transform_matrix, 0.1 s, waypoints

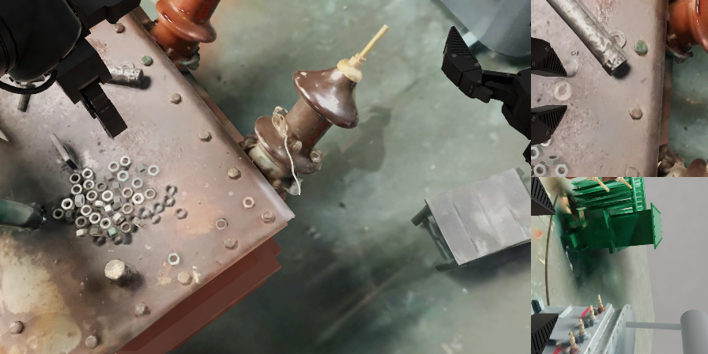R 594 -245 140, 96 12 -26, 13 -99 2, 108. L 567 270 24, 0 1 -100, -82 -57 0, 35. Camera 215 80 670, 35 -4 -94, -11 -99 0
right matrix: 0.253 0.134 0.958 0.594 0.052 -0.991 0.125 -0.245 0.966 0.018 -0.257 0.140; gripper: 0.108
left matrix: 0.573 -0.819 0.000 0.567 -0.819 -0.573 0.005 0.270 -0.004 -0.003 -1.000 0.024; gripper: 0.035

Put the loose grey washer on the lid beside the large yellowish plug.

left matrix: 0.561 -0.828 -0.001 0.568 -0.828 -0.561 0.000 0.267 -0.001 0.000 -1.000 0.018; gripper: 0.036
